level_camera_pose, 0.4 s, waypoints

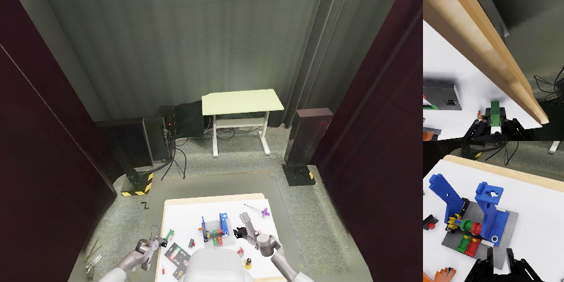R 113 1219 435, -48 70 53, 84 19 51, 20. L -358 1364 425, 21 87 45, -90 0 43, 13. Camera 1386, -2 71 71, 100 3 0
R528805359452570553584519551020 L411841356521587545410500543013

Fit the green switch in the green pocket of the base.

L412831356523587543408505539000
